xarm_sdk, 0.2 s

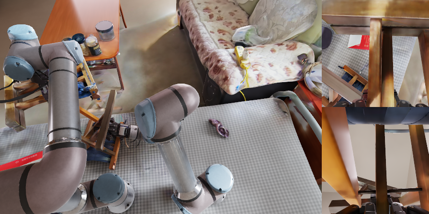R 321 333 533, 7 92 38, -100 6 2, 19. L 371 485 745, -9 18 -98, 91 40 -1, 41. Camera -188 5 1401, 57 -2 -82, -8 -100 -3
right.set_servo_cartesian([321.2, 333.1, 533.5, 2.8, 67.6, 89.0])
right.set_gripper_position(181)
left.set_servo_cartesian([370.6, 485.0, 745.0, -179.7, -11.6, 113.8])
left.set_gripper_position(396)

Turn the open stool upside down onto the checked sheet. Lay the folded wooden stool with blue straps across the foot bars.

right.set_servo_cartesian([321.7, 333.2, 530.2, 2.6, 67.7, 88.8])
right.set_gripper_position(4)
left.set_servo_cartesian([299.5, 412.1, 729.2, -179.8, -12.1, 93.8])
left.set_gripper_position(1)
